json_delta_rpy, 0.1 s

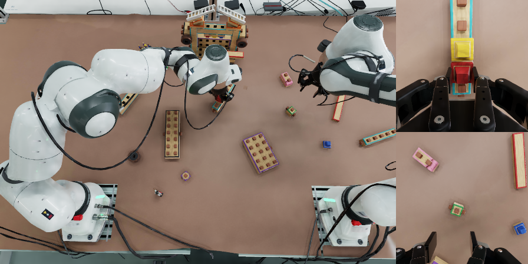R 411 -369 206, 0 -1 -100, -50 -86 1, 51. L 454 -31 57, 3 -12 -99, -53 -85 8, 31. Camera -49 58 1044, 33 1 -95, 1 -100 -1

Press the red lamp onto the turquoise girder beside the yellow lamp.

{"left": {"position": {"x": -0.2, "y": -0.4, "z": 0.1}, "grip": 0.00}}
